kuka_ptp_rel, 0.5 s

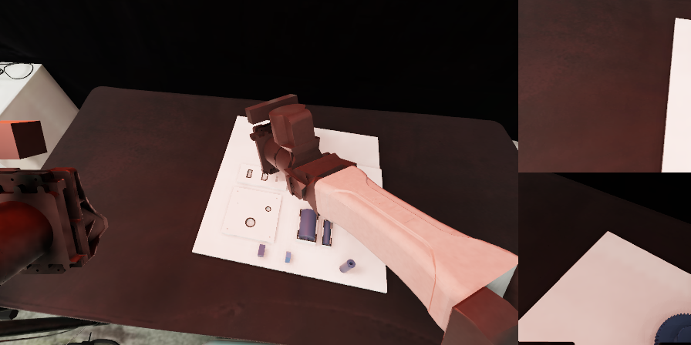R joints 26 137 107 -3 0 0, 572 23 42, 75 36 -55, 43 -90 0, 9. L joints 0 72 71 -41 -2 -1, 335 253 213, 74 3 -67, 3 -100 -1, 25. Camera 225 38 528, 53 0 -85, 1 -100 1

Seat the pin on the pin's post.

R: PTP_REL {A1 -0.03, A2 -1.38, A3 -0.30, A4 0.41, A5 0.32, A6 0.40}
R: GRIP(26.2)
L: GRIP(25.3)
